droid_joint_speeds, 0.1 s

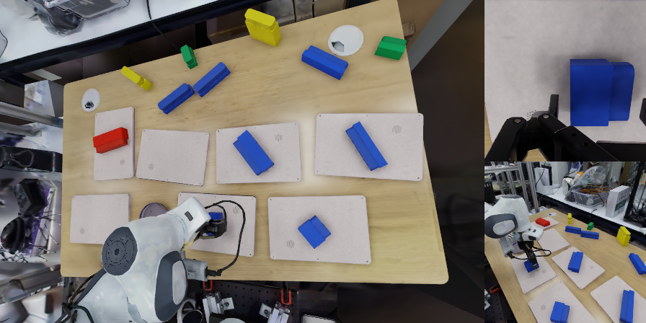R joints 4 -3 11 -165 2 163 12, 342 86 43, 0 0 -100, 0 100 0, 81. Camera 459 -199 700, 9 28 -95, 7 -96 -28

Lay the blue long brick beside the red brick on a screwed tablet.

[-0.08, 0.26, 0.11, 0.79, -0.18, -0.55, 0.85, 0.08]
